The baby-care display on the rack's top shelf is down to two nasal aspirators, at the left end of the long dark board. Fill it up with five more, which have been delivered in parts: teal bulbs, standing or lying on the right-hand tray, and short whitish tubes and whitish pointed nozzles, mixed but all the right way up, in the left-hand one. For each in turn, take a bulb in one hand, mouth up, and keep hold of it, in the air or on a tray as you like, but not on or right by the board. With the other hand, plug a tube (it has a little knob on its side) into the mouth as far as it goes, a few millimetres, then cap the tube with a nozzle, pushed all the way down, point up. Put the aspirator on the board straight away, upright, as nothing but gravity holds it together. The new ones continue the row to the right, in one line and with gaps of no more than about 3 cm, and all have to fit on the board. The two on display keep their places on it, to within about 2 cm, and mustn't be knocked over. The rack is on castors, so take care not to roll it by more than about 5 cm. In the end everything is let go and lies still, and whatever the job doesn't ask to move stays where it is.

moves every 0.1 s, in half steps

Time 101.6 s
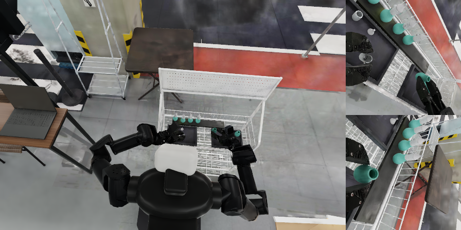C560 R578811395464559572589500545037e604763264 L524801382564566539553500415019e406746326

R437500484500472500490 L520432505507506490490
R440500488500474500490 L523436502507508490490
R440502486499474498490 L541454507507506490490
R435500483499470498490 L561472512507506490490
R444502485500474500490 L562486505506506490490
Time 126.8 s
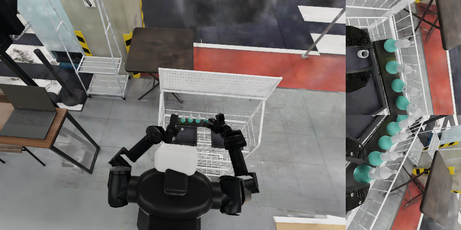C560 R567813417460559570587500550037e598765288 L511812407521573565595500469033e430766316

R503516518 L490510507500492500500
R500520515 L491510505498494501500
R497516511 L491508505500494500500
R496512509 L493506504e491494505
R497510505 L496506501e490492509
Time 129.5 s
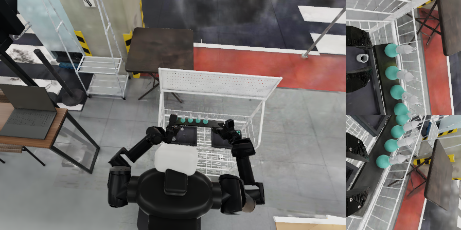C560 R584812406467559574592501540049e603764275 L509814408518573566596500473033e430765316

R558496471502510499500
R572498467501514498500
R550498478499510498500
R545496481500508500500
R546494481500508500500
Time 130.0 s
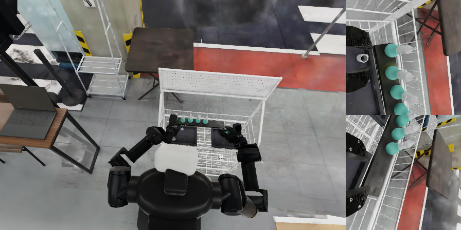C560 R596812401473559576594500533049e605763268 L509814408518573566596500473033e430765316

R546498479500508500500
R535496484
R530496487500504500500
R524498491
R519498493499504498500
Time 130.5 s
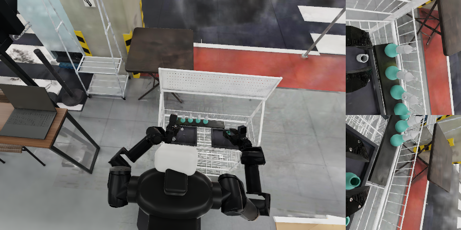C560 R604812397477559577596500528049e606762264 L509814408518573566596500473033e430765316

R517498493
R517496493502502499500
R517496493502504499500
R518500491
R515498494
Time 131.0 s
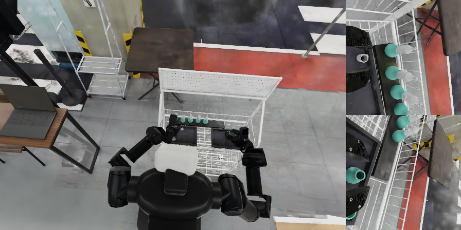C560 R608812395479559578597500526049e606762262 L509814408518573566596500473033e430765316

R510498497
R506498498
R504498499
R504498499
R504496499
R504496499
R502496499
R502496499
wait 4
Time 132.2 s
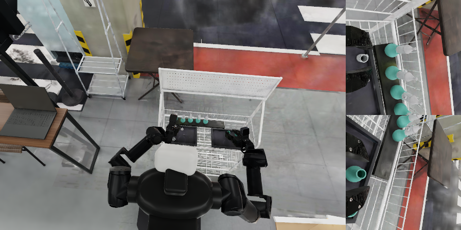C560 R609812395479559578597500526049e606762262 L509814408518573566596500473033e430765316

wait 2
R501518502 L500512500
R501534502 L502524499
R496552499 L499536498
R496558499 L501542496
R496546499 L501534496
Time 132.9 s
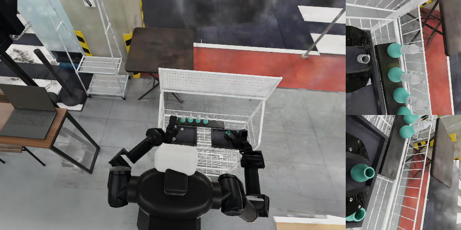C560 R609821395480559578597499526049e604763263 L509820409518572566596500473033e430766316

R498530499 L502522493
R497510503 L503510495
R496504501 L501506498
R497500503500500500460 L501502498498498501466
R496502501500500500460 L501502498500498500466
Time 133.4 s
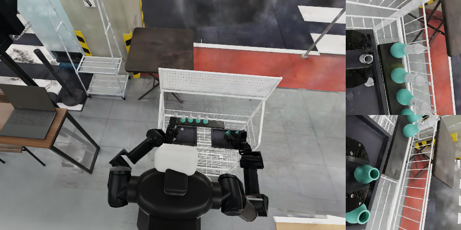C560 R609823395480559578597499526038e603764263 L509822408517573566597500474021e430766315

R496500501500500500460 L504500499499500498476
R496502501500500500463 L501502498500500500482
R496502501500500500463 L499502498500500500482
R498502501500500500463 L499502498500500500482
R498490501
R498476501
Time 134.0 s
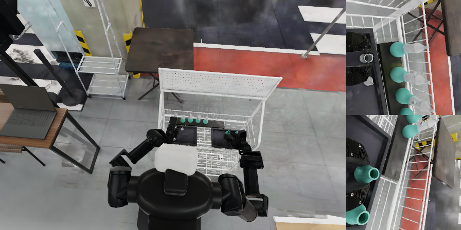C560 R608822395479559578597500526037e604763263 L509822408518573566597500474018e430766315

R492452502 L500492494e491494507
R485434500 L501480489e489494505
R486452502 L503480495
R466476499 L507470496
R442492492 L508458498
